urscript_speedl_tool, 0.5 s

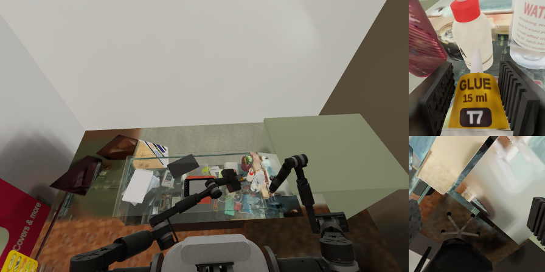R 425 1172 547, 0 100 0, 71 0 70, 80. L 229 1202 624, 77 51 38, 33 19 -93, 33. Camera 1268, -1 77 64, 100 2 0

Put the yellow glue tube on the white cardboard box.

speedl(in_tool([0.000, 0.000, 0.000, 0.00, 0.00, 0.00]), a=5) # right
rq_move(0) # right
speedl(in_tool([-0.119, -0.288, -0.221, 0.65, 0.03, -0.72]), a=5) # left
rq_move(192) # left
